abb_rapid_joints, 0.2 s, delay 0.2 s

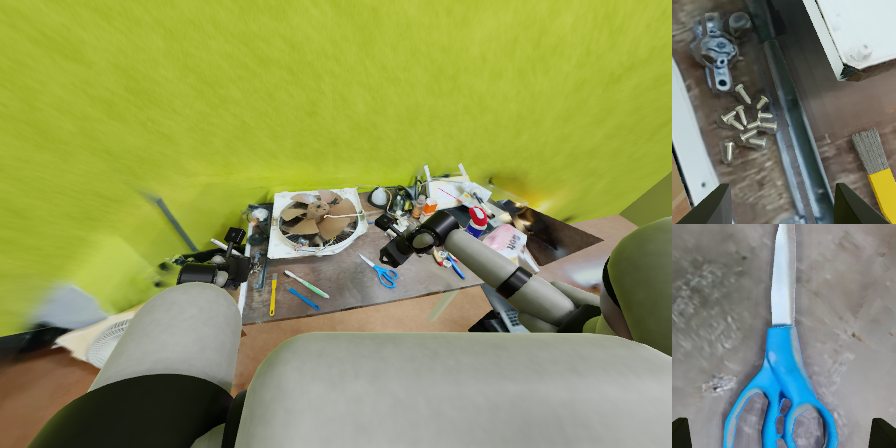R joints -11 36 -32 -114 15 65 -18, 494 -105 114, 31 31 -90, 70 -71 0, 59. L joints 28 30 23 -129 6 55 -32, 457 339 112, 63 -14 -77, -21 -98 0, 34. Torso joints 705. Base. Camera 63 59 702, 69 1 -72, 1 -100 0
T_ROB_R: MoveAbsJ [-10.6,36.1,-31.5,-113.6,15.3,64.8,-18.3], vmax, fine, tool0;
T_ROB_R: g_MoveTo 59.3;
T_ROB_L: MoveAbsJ [27.5,30.3,22.6,-129.0,6.3,55.5,-32.3], vmax, fine, tool0;
T_ROB_L: g_MoveTo 34.0;
Set_torso [705.3];
Set_base [0.0,0.0,0.0];

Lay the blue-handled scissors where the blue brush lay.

T_ROB_R: MoveAbsJ [-10.3,37.7,-30.8,-116.2,16.6,66.4,-18.0], vmax, fine, tool0;
T_ROB_R: g_MoveTo 59.7;
T_ROB_L: g_MoveTo 34.7;
